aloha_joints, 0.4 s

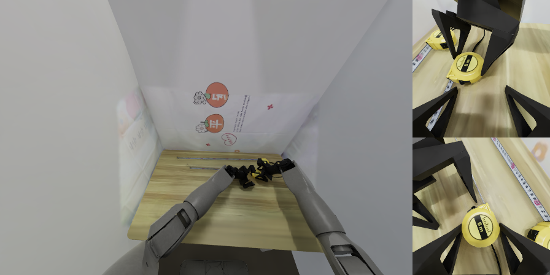R joints -12 -26 6 74 25 -16 71, 602 -300 28, 25 52 -82, 90 -44 -1, 69. L joints 30 3 -53 -56 3 11 41, 570 -243 18, 11 -81 -57, -99 -13 0, 89. Torso joints -228. Base. Camera 158 61 800, 72 0 -69, 0 -100 0
[0.522, 0.049, -0.923, -0.979, 0.046, 0.201, 0.711, 0.99, -0.203, -0.449, 0.105, 1.290, 0.433, -0.286, 1.242, 0.77, -0.228, 0.000, 0.000, 0.000]

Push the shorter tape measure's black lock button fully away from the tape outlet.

[0.520, 0.031, -0.929, -0.974, 0.033, 0.213, 0.684, 0.99, -0.204, -0.449, 0.105, 1.292, 0.435, -0.289, 1.241, 0.31, -0.228, 0.000, 0.000, 0.000]
